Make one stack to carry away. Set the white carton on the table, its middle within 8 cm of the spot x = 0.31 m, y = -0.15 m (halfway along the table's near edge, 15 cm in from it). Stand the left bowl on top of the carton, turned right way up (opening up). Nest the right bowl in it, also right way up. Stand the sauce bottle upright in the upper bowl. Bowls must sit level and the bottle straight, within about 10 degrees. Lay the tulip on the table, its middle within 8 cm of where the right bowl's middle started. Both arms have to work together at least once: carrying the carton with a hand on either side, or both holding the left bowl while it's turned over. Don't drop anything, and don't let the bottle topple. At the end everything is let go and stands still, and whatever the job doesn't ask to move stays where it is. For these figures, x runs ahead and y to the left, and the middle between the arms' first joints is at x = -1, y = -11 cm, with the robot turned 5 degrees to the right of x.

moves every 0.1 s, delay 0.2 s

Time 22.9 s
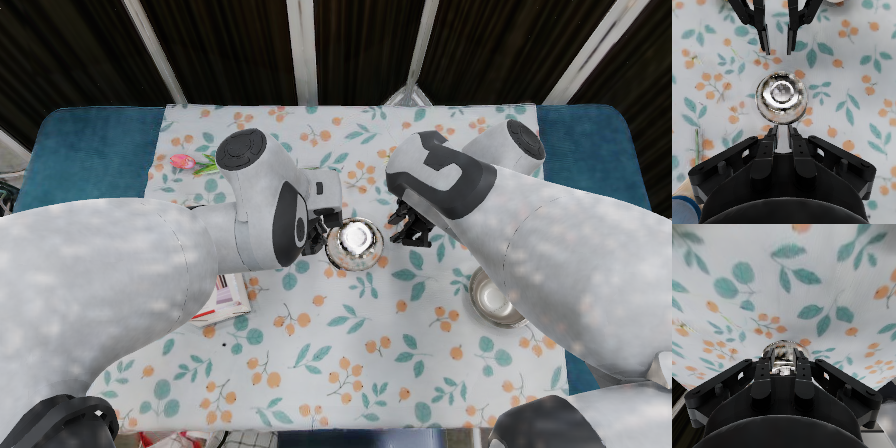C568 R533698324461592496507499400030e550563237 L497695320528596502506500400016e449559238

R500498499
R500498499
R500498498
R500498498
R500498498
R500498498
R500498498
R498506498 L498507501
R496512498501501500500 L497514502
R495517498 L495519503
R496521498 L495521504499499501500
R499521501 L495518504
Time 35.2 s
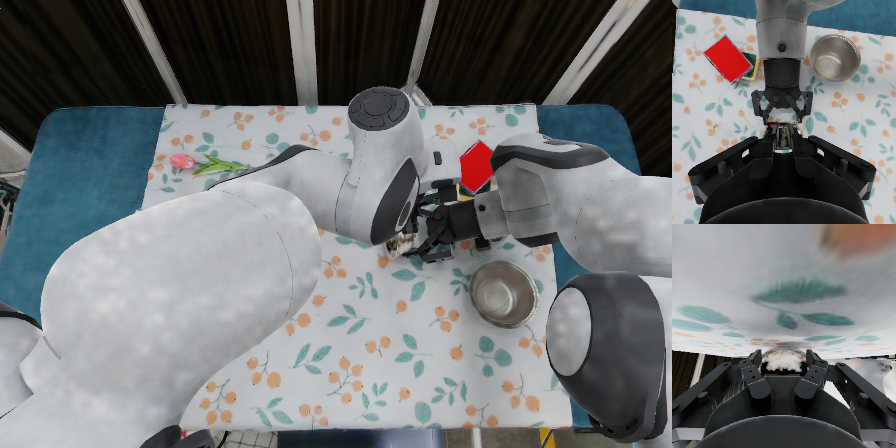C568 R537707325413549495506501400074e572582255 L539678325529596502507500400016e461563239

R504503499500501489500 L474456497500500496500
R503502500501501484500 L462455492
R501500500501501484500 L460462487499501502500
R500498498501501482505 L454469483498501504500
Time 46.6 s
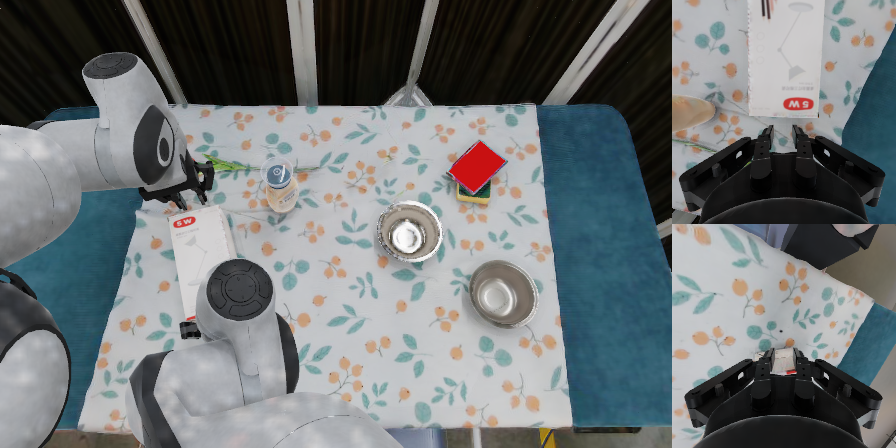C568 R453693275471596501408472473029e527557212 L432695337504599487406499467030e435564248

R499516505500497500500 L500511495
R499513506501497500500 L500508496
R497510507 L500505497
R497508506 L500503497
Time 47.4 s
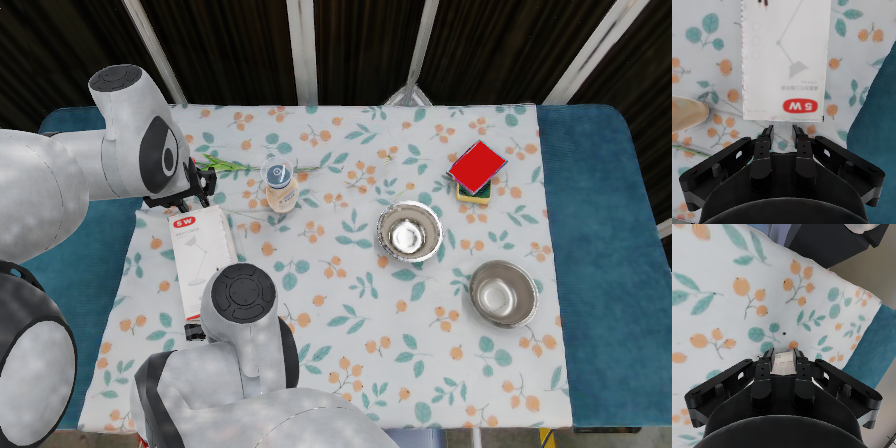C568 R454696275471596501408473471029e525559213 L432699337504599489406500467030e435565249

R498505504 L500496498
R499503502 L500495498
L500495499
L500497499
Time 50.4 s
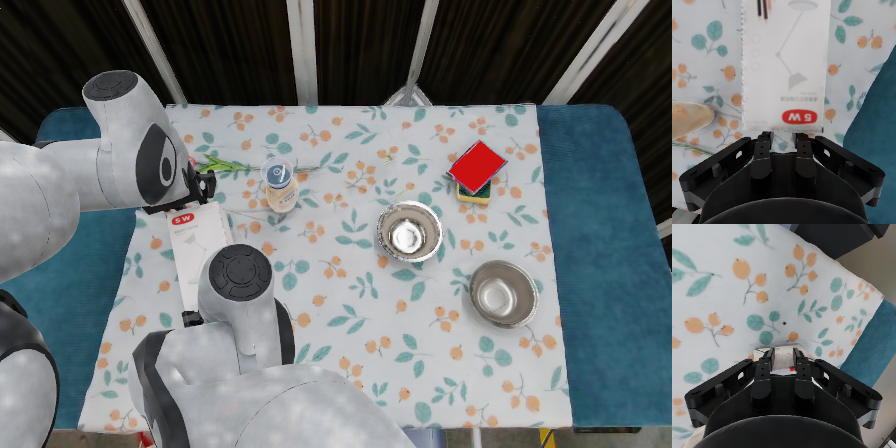C568 R452695281471596500409473468029e525559215 L433694335504600493406501466030e435561244

R498475503 L503482485496500500500
R498481502 L503488484496500500500
R499487502 L503494484496500500500
R500491502 L504498484495500500500
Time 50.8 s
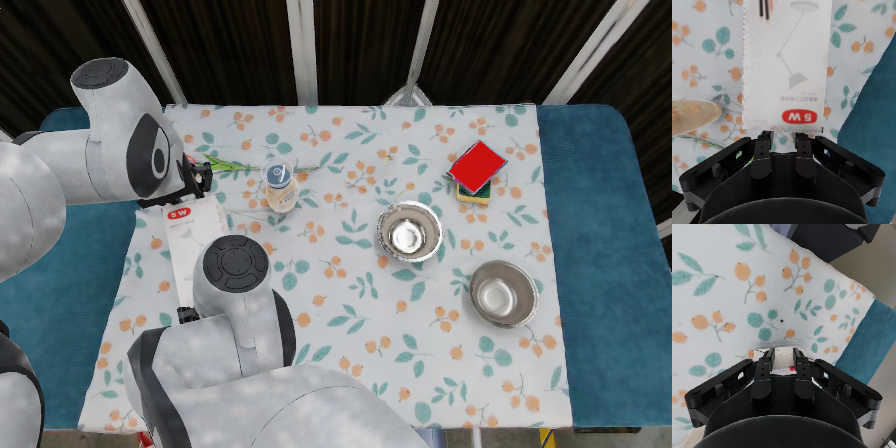C568 R451690281471596500409472469029e527558214 L433689335504600493406502465030e435560241

R500492502 L504499484495501500500
R500492502 L504499484495501500500
R500492504 L504499485496501500500
R500492505 L504499486496501500500
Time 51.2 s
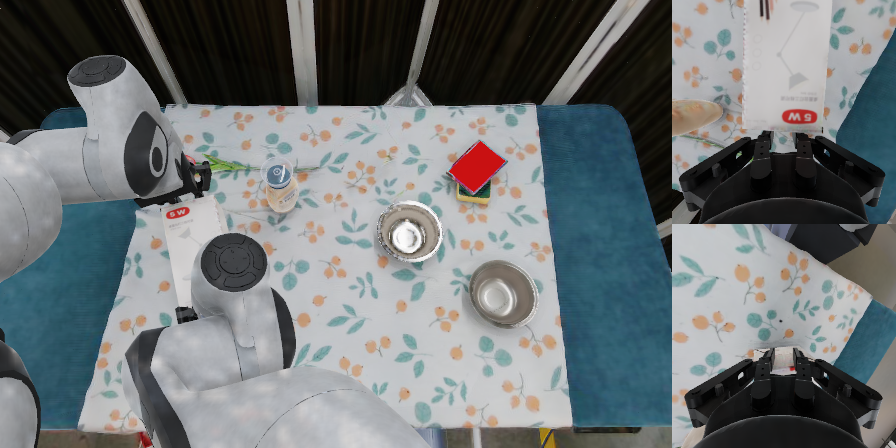C568 R451690280471596499409472469029e527558213 L433689334504600493406501465030e435559241

R500492505 L504499487497501500500
R500492505 L504499487497501500500
R500493505 L504499487497501500500
R500493505 L504499487497501500500
R500493505 L504499487497501500500
R500493505 L504499487497501500500
R500493505 L504499487497501500500
R500493505 L504499487497501500500
R500493505 L504499487497501500500
R504493505501500501500 L505499485497499500500
R507493505501499501500 L506499484497498500500
R517493504501495501500 L511499479497494500500
R527492504501491501500 L515498476497491500500
R539492503501487501500 L521498471497487500500
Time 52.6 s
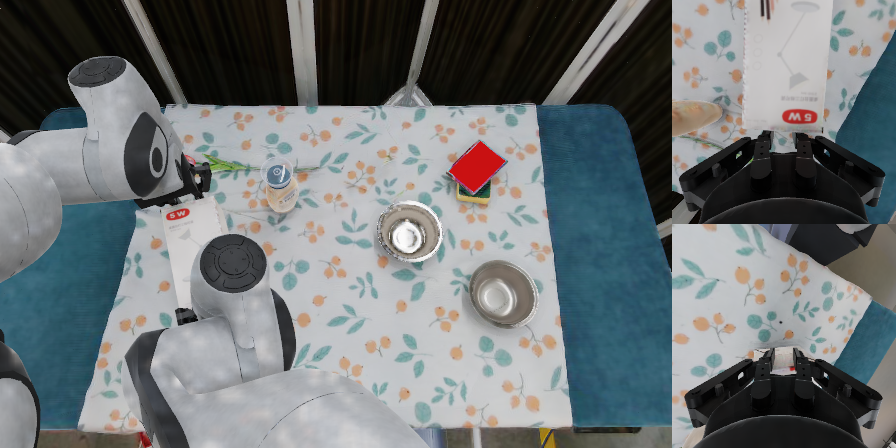C568 R452690280472596499409473468029e528557213 L433689334504600492407501463030e435559240

R547491503501485502500 L526498468498485500500
R539491504501488502500 L524498471498488500500
R539491504501487503500 L526498469498487499500
R539491503502486503500 L527498468499485499500
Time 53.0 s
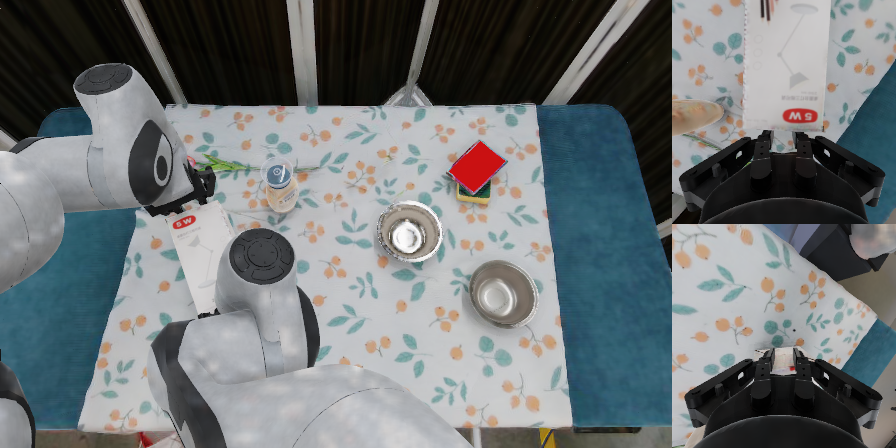C568 R464690279473596494414473456029e533555212 L437689329504600491412500452030e436557238

R532491504502488503500 L524498470499486499500
R535491503502487503500 L527498468499485499500
R538490503502485503500 L529498467499484499500
R531490504502487503500 L527498470499487499500
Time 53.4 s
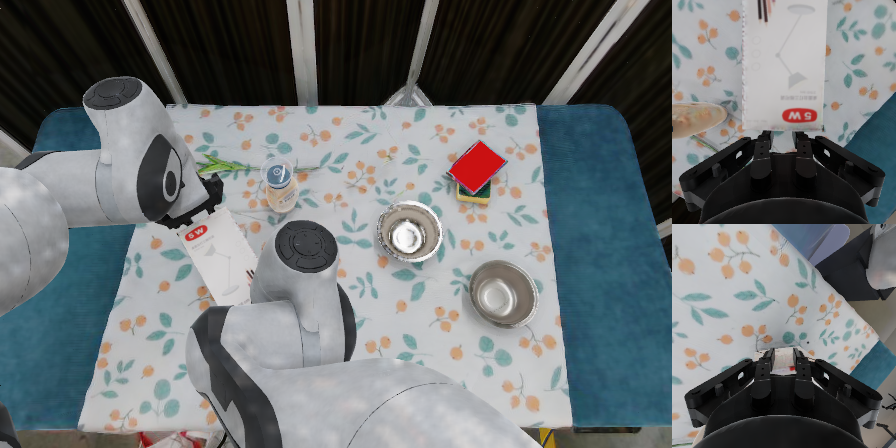C568 R475690278474596490421473445029e538553211 L441688324505599492420499440030e437555234

R534490504501486503500 L530498469500486499500
R537490504502484502500 L533498467500484499500
R529490504502486502500 L529498471500487498500
R532490504502485502500 L532498469500486498500
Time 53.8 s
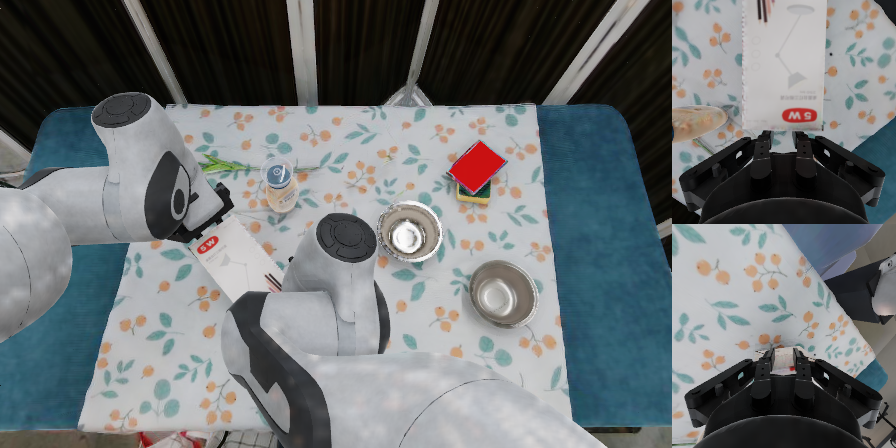C568 R487690278475596486430472434029e543551210 L446689318506599492430499428030e438553230

R534490503502483502500 L535497467500484499500
R525491503502487502500 L531497472500487499500
R529491503501485502500 L535497470501486499500
R532491502501483503500 L537496468501484499500
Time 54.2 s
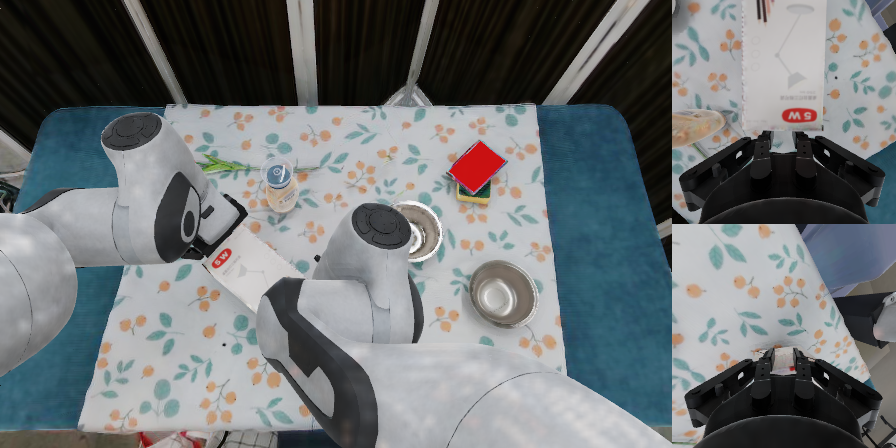C568 R499690278477596483441472424029e547550210 L452689311508599492443498418030e438551225

R522491502501487503500 L532497474501488499500
R525491502501485503500 L536496471501487499500
R528491502501483502500 L538496470502485498500
R533492502501480502500 L544496466502482498500
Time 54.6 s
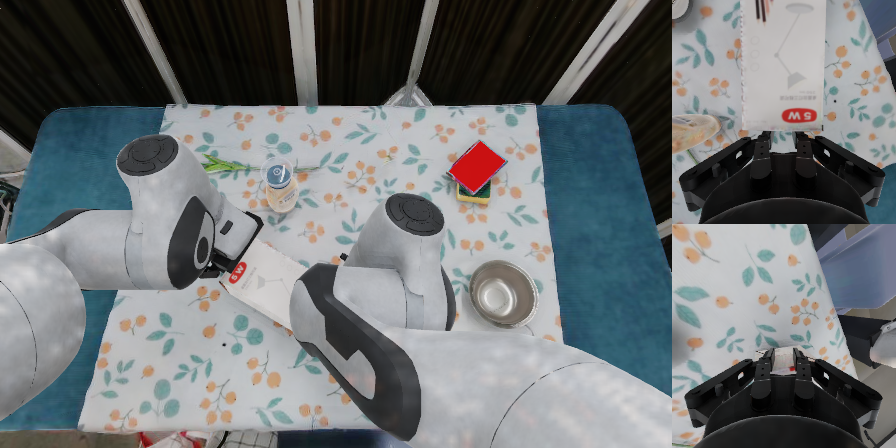C568 R509690279479596479452472417029e550550210 L458689304508599493455498411030e439550220

R537492502501479502500 L547496463502481499500
R537492502501478503500 L549495462502480499500
R536492501500478503500 L550494463502480499500
R521492499500484503500 L539493474503486499500
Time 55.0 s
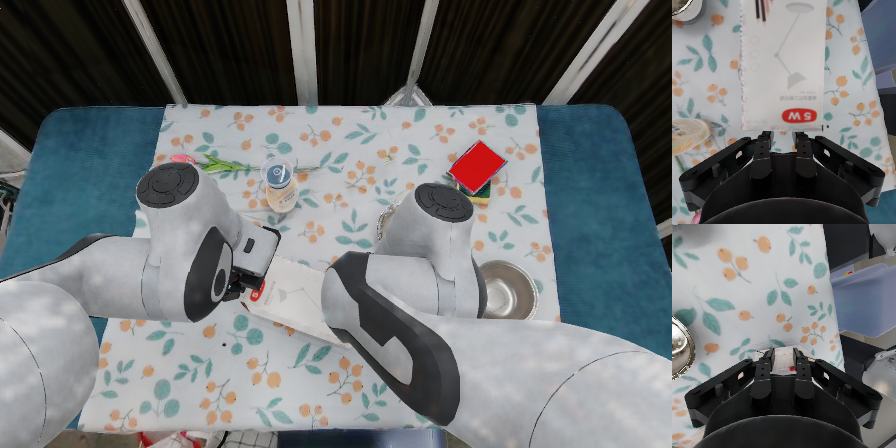C568 R522690280484596476470472409029e553549210 L467689294509599494474497404030e440548214

R518492499500484502500 L538493476503486499500
R519493500500483502500 L540493477504485499500
R513493499499486502500 L535493483504488498500
R514502498499486502500 L536501484504489498500
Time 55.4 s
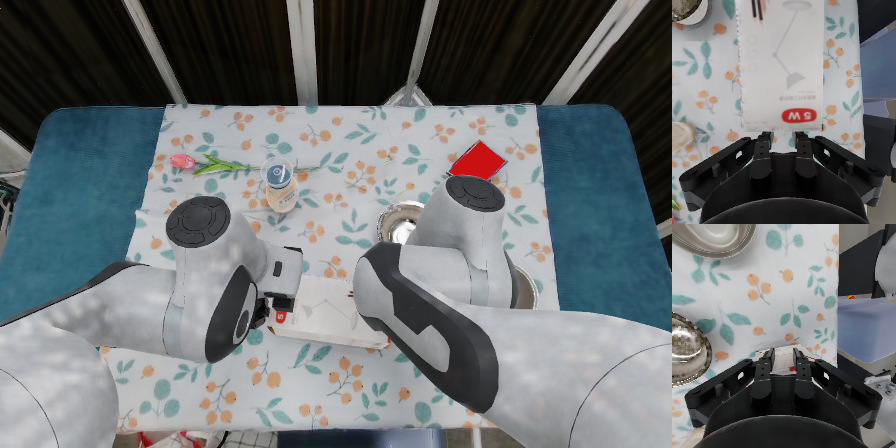C568 R534689281488596475488473404029e555549210 L477690284509599495493496400030e442547208

R514509498498486502500 L536508485504488498500
R508510497498489502500 L530507491504491498500
R504518496498493501500 L524513497503495498500
R499523497498496501500 L518518504503498498500
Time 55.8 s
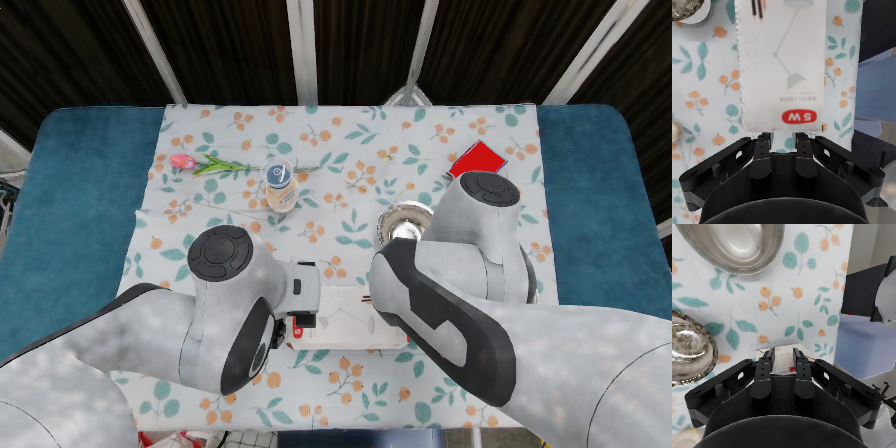C568 R539691281490596473498473404029e555550211 L482692277509600497504497400030e443547207

R496521499499497501500 L515516509503500498500
R495521500 L513517510503500498500
R494519500 L513516510502500498500
R494515499 L512511510
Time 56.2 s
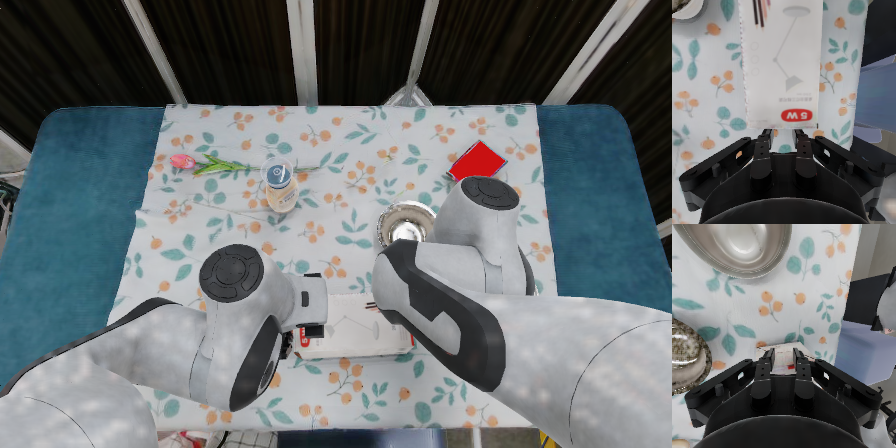C568 R540694281491596472500472404029e554551214 L483695277509600498505497400030e444548209

R495513498 L512508510
R500510498 L507505510502501498500
R503508498 L504503511503501498500
R504508499 L503503511503502498500
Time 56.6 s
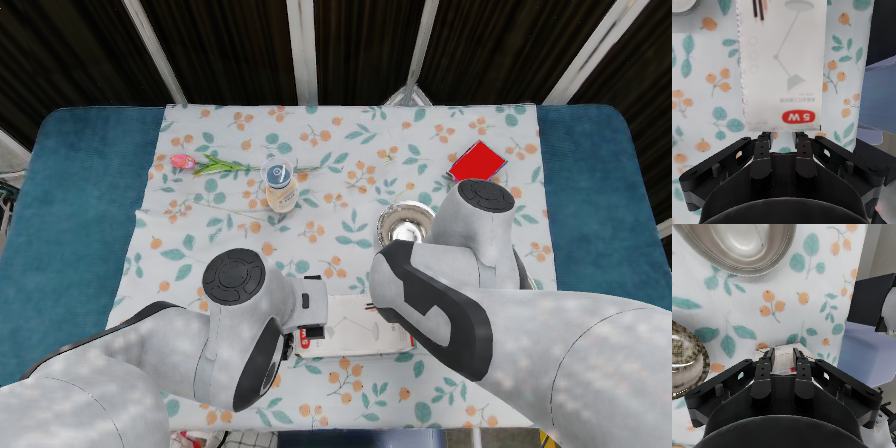C568 R540696281491596472501472404029e553551216 L483698276509600498506497400030e445548211

R506507499 L500503511503502498500
R508507499 L497503510502502499500
R510507498 L494503510502502499500
R511507498 L492502510502502499500
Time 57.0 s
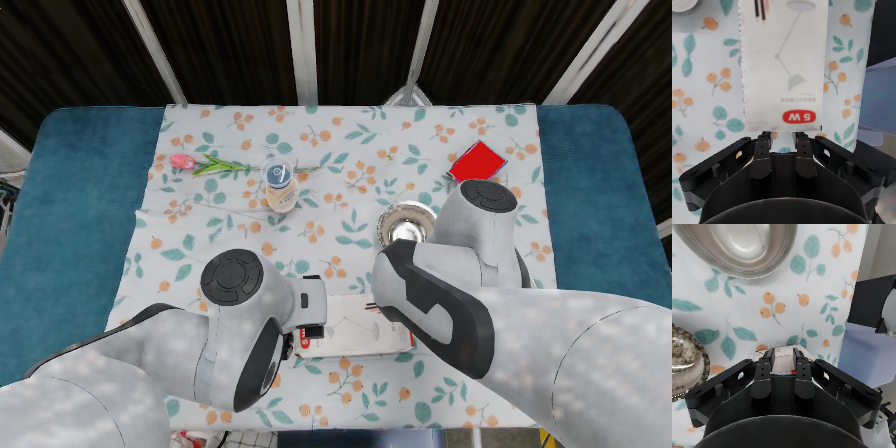C568 R541696281490596472501472404029e553551216 L483698276510599498507497400030e445548211

R511507498 L492502511503503499500
R508507497 L494501511503503499500
R505507496 L497500510503503499500
R503507496 L499500510503502499500
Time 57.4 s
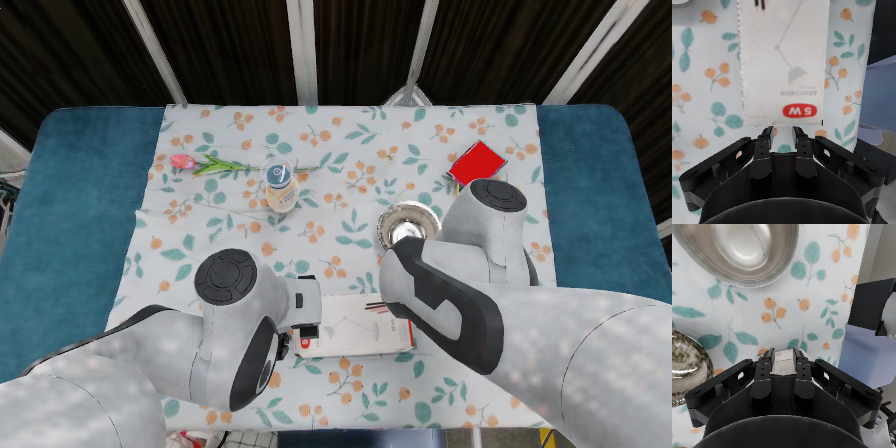C568 R544696282490596473500473404029e554551216 L481698276510600498507497400030e445548212

R502507496 L500500510503502499500
R502507496 L501500511503502499500
R502507496 L501499511503502499500
R502507496 L501500509502502499500
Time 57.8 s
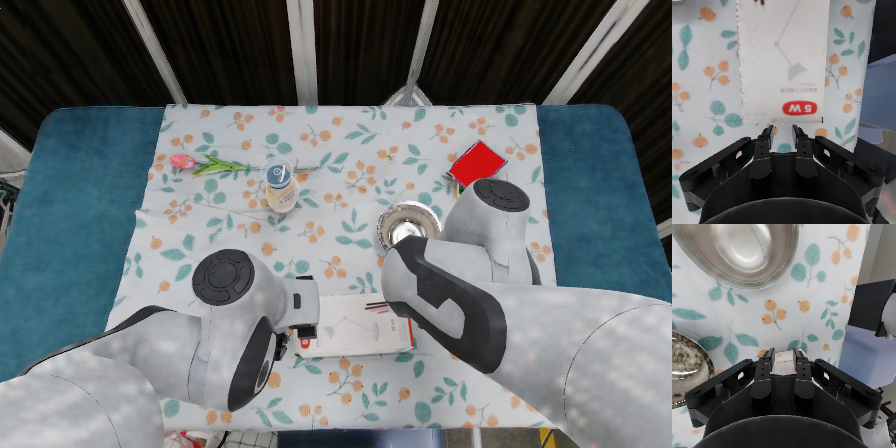C568 R544697282490596473501473404029e554552216 L480698277510600498506497400030e444548212

R501505497 L501501506
R500503498 L502501504
R498501499 L503502503
R498500499 L504502502
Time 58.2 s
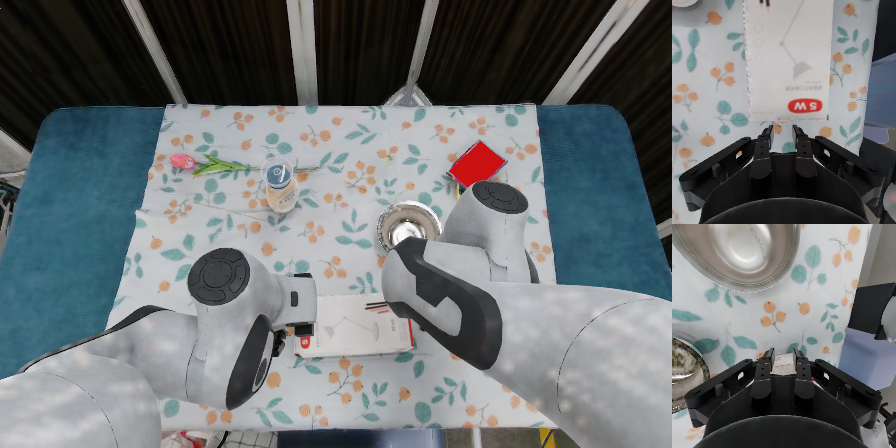C568 R545698281490595472502472404029e553552217 L479698278510599500505500400030e444548212

R497499500 L504502501
R498499500 L503501501
L502501501
hold
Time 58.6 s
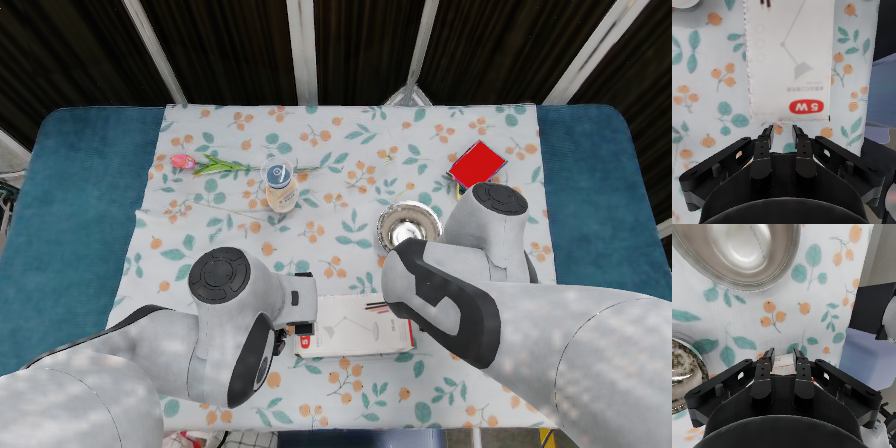C568 R545699281490595472502472404029e553552217 L480698279511599500504499400030e445548213

hold
hold
hold
hold
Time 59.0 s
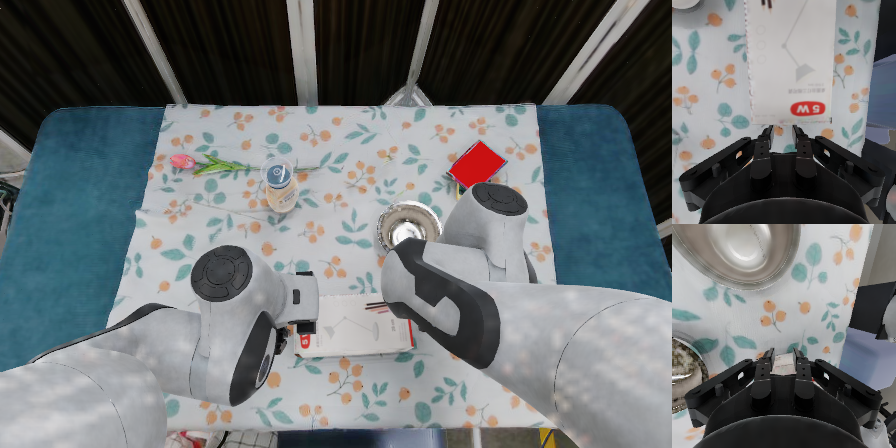C568 R545699281490595472502472404029e553552217 L480698279511599500504499400030e445548213

R500495499 L500492499
R500491499 L500484499
R500480499 L503464502500499500500
R500470499 L506444503500497500500
R511463500501500498500 L526440518499489502500
R523458502502501497500 L544443532500482503500
R542471506506501495500 L560464545499476505500
